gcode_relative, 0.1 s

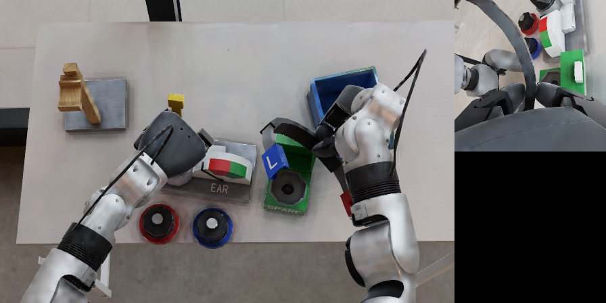R 360 -141 137, -41 68 -61, 77 -10 -63, 9, tips -23 79 126, -23 96 123, -56 47 56. L 371 70 84, 21 10 -97, 53 -85 3, 43, tips 13 52 126, 11 102 132, 44 34 51. Camera 39 1 1029, 34 -1 -94, -3 -100 0

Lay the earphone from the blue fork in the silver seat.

T1 G91 G1 X0.0 Y0.0 Z0.0 A0.0 B0.0 C0.0 S0.0
T2 G91 G1 X-0.4 Y0.6 Z-0.6 A-0.1 B0.0 C0.1 S27.0
